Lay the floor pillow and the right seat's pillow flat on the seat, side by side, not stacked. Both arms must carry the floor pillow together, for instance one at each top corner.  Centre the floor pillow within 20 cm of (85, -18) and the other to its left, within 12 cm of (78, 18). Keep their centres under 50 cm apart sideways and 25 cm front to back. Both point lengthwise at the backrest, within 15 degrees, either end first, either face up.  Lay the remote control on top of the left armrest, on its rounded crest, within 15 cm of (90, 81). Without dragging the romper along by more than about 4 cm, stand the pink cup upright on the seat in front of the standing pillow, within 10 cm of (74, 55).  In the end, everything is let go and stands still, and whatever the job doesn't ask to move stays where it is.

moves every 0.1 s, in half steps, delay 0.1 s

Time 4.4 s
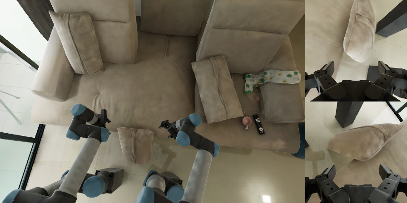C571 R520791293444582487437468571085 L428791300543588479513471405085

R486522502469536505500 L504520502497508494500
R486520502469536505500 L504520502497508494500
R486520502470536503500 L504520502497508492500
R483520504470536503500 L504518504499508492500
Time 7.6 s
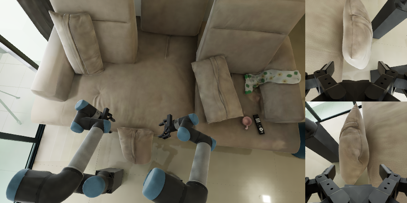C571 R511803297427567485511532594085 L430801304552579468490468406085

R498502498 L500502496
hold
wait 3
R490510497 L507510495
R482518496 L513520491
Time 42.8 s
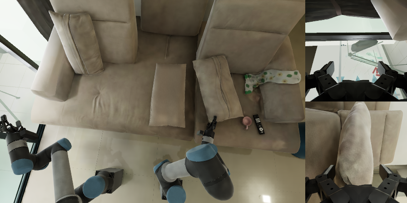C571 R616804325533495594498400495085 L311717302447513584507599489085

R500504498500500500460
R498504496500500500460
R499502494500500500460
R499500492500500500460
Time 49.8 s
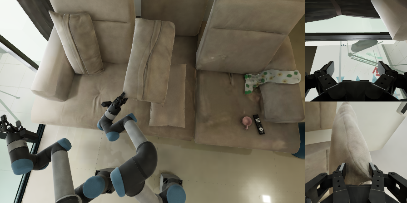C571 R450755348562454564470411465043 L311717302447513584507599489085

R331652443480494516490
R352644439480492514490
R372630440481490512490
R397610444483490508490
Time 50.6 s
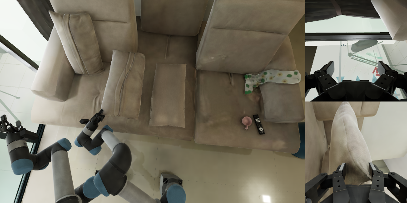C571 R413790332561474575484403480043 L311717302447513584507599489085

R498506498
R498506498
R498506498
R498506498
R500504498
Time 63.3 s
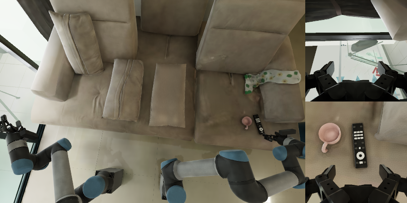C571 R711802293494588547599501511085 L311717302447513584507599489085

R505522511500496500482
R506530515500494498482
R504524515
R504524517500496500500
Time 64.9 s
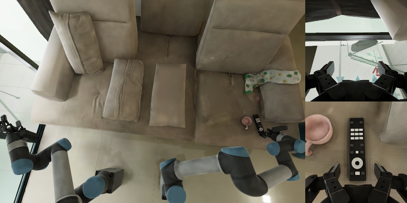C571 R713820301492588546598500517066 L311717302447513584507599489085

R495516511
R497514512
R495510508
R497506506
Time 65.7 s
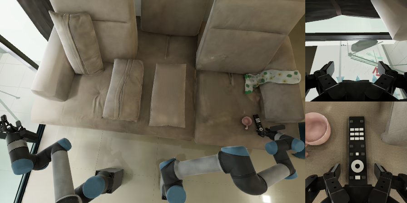C571 R713823303492588546598500517058 L311717302447513584507599489085

R498500504500500500460
R498500502500500500464
R498500502500500500464
R498500500500500500464
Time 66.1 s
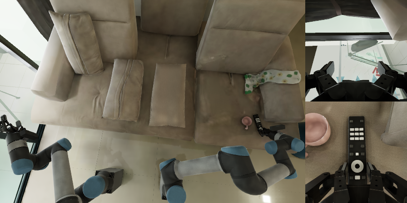C571 R713823303492588546599500517036 L311717302447513584507599489085

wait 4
R496488498
R494478497
R492468495
R494468495
R495466493
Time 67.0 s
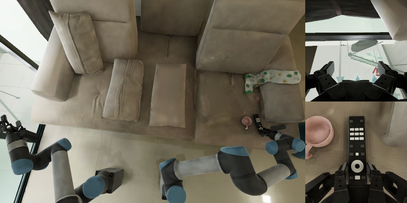C571 R711819303492588546598500517036 L311717302447513584507599489085

R497464494
R497460492
R499464492
R497464492
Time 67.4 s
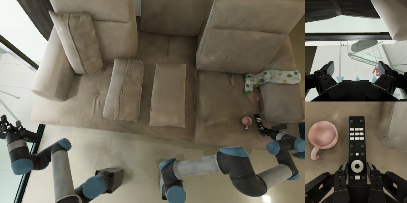C571 R710814302491588546598500517036 L311717302447513584507599489085

R497464492
R497460492
R499464492
R501474492
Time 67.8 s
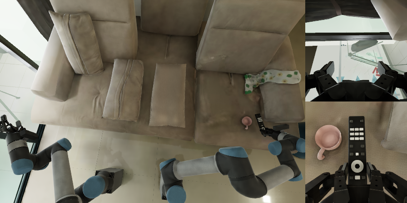C571 R709809301491588546598501517036 L311717302447513584507599489085

R503484494
R504490496
R502492496
R502492496
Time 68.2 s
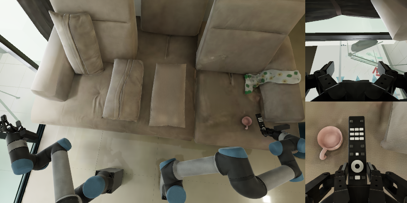C571 R709808301492588546598500517036 L311717302447513584507599489085

R502494498
R502496498
R502496500
hold
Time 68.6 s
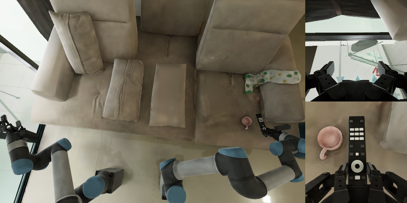C571 R709807300492588546598500517036 L311717302447513584507599489085

hold
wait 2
R491498511500498500490
R463486542500492500490
R418470588500484500490
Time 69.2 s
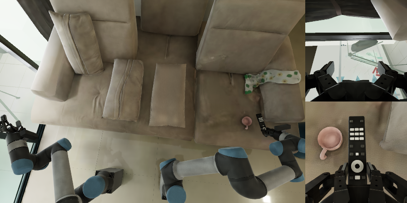C571 R708807302491588546598500518036 L311717302447513584507599489085

R367452634500476500490
R317438665500470502490
R267426684500464502490
R336450621500476500490
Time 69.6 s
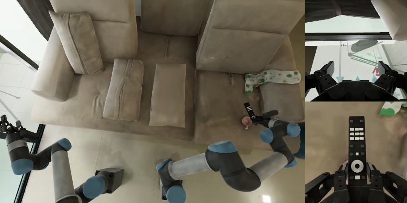C571 R684798325485588544595500533036 L311717302447513584507599489085

R306448619500472500490
R253438624500464500490
R277446608500468500490
R255444590500466500490
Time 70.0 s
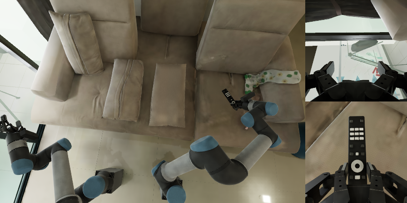C571 R644787349476588540586500551036 L311717302447513584507599489085

R208438577500462500490
R239446564498466502490
R235448533500466500490
R199446507500460500490
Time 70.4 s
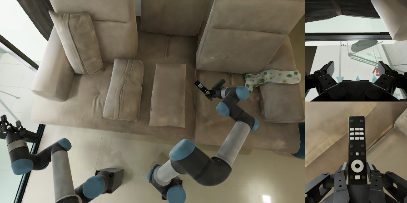C571 R599777361468588535574500568036 L311717302447513584507599489085

R232454503500464500490
R241458476498464500490
R223458443498460500490
R256464447500466500490
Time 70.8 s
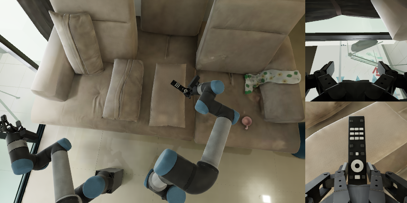C571 R551768360461588526556500583036 L311717302447513584507599489085

R281468426500468500490
R277470401500466500490
R303474410498468500490
R334480403500472500490
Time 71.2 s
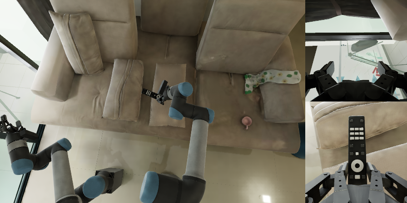C571 R506761345456588517536500593036 L311717302447513584507599489085

R341482392500472500490
R307480356500464500490
R353484375498470500490
R398490402498478500490
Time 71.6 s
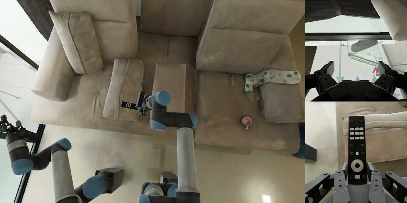C571 R477757325454588509518500598036 L311717302447513584507599489085

R441496437500488500490
R473500471
R493502491
hold
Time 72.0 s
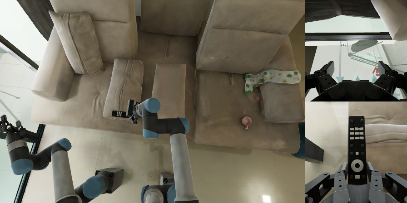C571 R466756315453588505510499599036 L311717302447513584507599489085

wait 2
L502502504498502498500
L508506515496504496500
L520512534493510493500
L534518554489514489500
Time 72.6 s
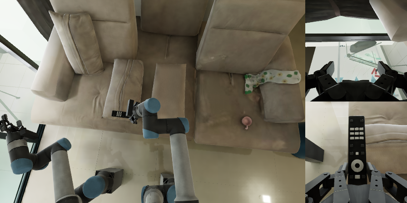C571 R466756315453588505510499599036 L312718305449517585509599486085

L549524570485520486500
L563530581482524482500
L579534589478528481500
L596538595474530477500
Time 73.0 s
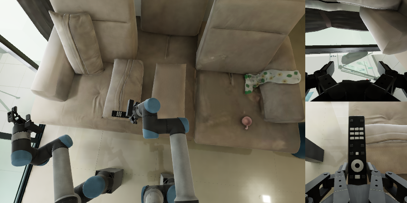C571 R466756314453588505510499599036 L323724318464531588516595474085

L612542595470532477500
L627544590469534474500
L640546582467536474500
L653546571463536474500
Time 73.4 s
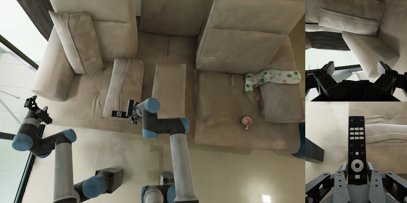C571 R466756314453588505510500599036 L341731332485549586522586455085

L665544556460536476500
L671540541458536475500
L673536523458536477500
L672530505456536477500
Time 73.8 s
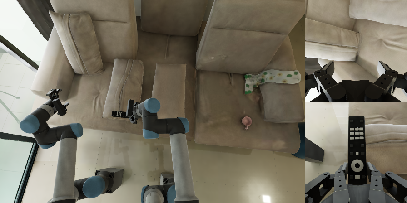C571 R466756314453588505510500599036 L374740342515571568521565427085

L670526489456534481500
L666520474456532481500
L657514461455528485500
L644508451457526487500
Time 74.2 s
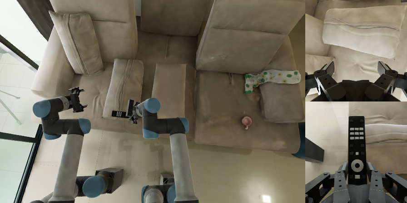C571 R466756314453588505510500599036 L404744338536584541510540409085

L631504444459524489500
L617500440463524490500
L603496439465520492500
L587492441468518495500
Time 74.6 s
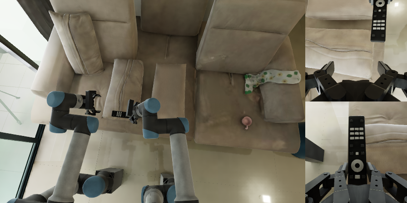C571 R466756314453588505510500599036 L425744327545588514498516401085

L572490448474514497500
L557492456478512498500
L542494468484508500500
L524494481490504499500
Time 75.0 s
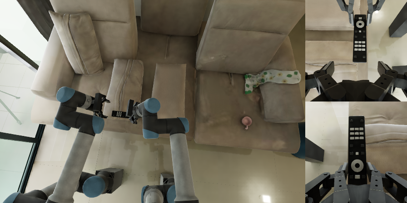C571 R466756314453588505510500599036 L435743319547588498492503400085

L513496491
L506498497
hold
hold
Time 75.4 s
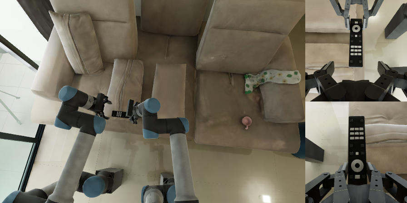C571 R466756314453588505510500599036 L438742318547588495490500400085

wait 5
L504510498500502500483
L510522499500502500483
L514530500500500500483
L512522501
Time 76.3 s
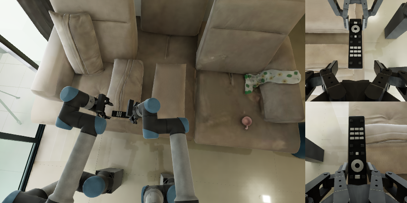C571 R466756314453588505510500599036 L439745317547588495490500401070

L510522499
L512524499
L514532500
L510520501
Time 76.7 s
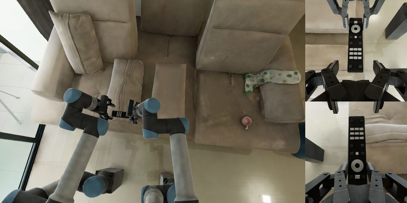C571 R466756314453588505510500599036 L441749317547588495490500400068

L510522501
L512526499
L514534500
L510524501
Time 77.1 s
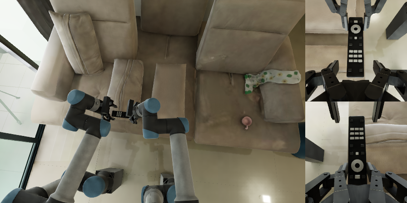C571 R466756314453588505510500599036 L443752317547588495490500400068

L506518503
L506516501
L504516500
L504514500
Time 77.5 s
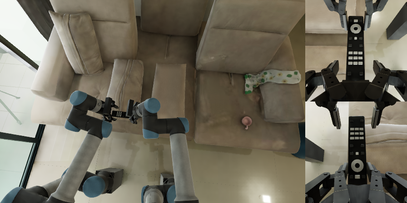C571 R466756314453588505510500599036 L445755317547588495490500400068

L502508502500502502460
L500506502500502502460
L500504502500500502460
L500504502500500500460
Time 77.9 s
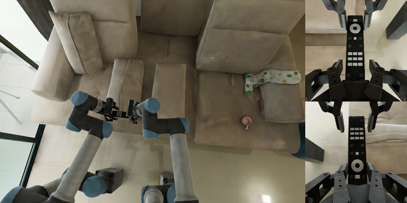C571 R466756314453588505510500599036 L445756317547588495489500401038

L500504502500500500462
L500502502500500500464
L500502502500500500464
L500502500500500500464
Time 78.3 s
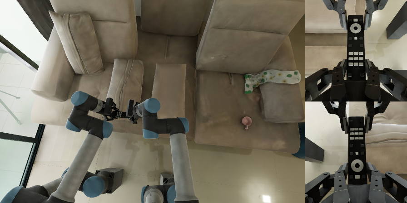C571 R466757314454588505510500599036 L445756317547588495490500401036

hold
hold
hold
hold
R500500502500500500540
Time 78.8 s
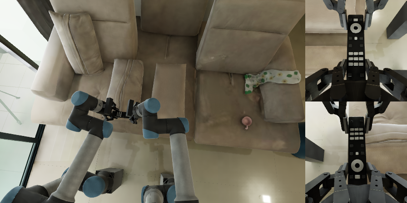C571 R466757314454588505510500599036 L445757317547588495489500401036

R500500502500500500540
R500500502500500500540
R500498500500500500540
R500500500500500500529
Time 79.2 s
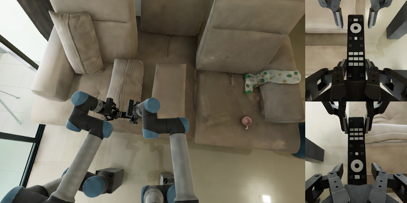C571 R466757315453588505510500599068 L445757317547588495489500401036

R500500500500500500517
R500500500500500500505
hold
hold
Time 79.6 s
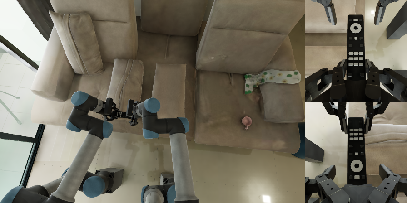C571 R466756315453588505510500599085 L445757317547588495489500401036

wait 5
R508492499 L494490501
R516482498 L488482503
R522474498 L484476502
R522474498 L484476502
R522474498 L484474502
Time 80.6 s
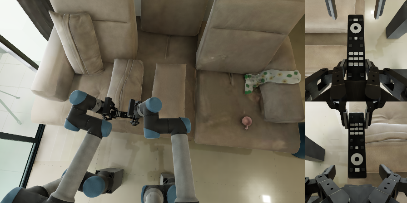C571 R469754314453588504510500599085 L443754317547588495489500401036

R522474498 L483472504
R522472498 L481472504
R522474500 L483474504
R514482500 L488482503
